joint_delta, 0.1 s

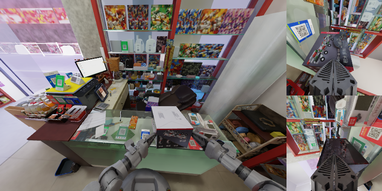R joints -104 -22 34 -109 120 -46 7, 376 -326 190, 88 40 -27, -29 -1 -96, 0. L joints 88 35 27 -125 -109 3 -2, 364 -62 185, 71 -67 -21, 30 2 96, 0. Base. Camera 62 23 743, 81 0 -58, 0 -100 1

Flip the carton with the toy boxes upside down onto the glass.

R511496492507505507487500 L482495501515485509511500 B500500500
